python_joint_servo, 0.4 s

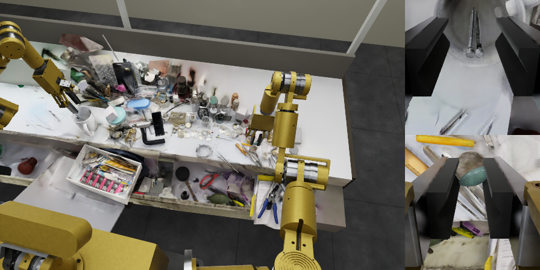R joints -29 71 88 -63 12 124 2, 556 -345 71, 1 1 -100, 7 -100 -1, 16. L joints 2 54 -35 -73 -81 115 29, 510 398 146, 3 -15 -99, -98 -19 0, 33. Camera -43 -263 1099, 49 11 -87, 23 -97 0
right.servo_j([-0.508, 1.236, 1.542, -1.095, 0.208, 2.162, 0.035])
right.gripper.move(0.016)
left.servo_j([0.031, 0.940, -0.606, -1.270, -1.420, 2.006, 0.511])
left.gripper.move(0.033)

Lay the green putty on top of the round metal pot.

right.servo_j([-0.563, 1.233, 1.546, -1.129, 0.221, 2.141, 0.049])
right.gripper.move(0.000)
left.gripper.move(0.034)
